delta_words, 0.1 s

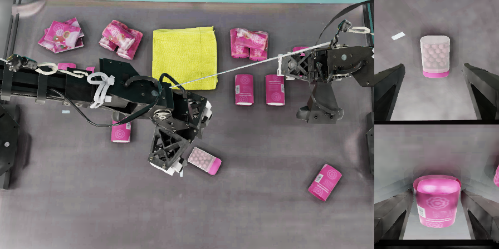R 270 790 367, 1 93 38, -100 0 2, 45. L 7 745 163, 22 97 -12, 49 0 87, 56. Camera 806, 0 96 28, 100 0 0

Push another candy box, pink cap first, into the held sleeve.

R up 8 near 1 tipaway 0 open 12 L right 0 open 1
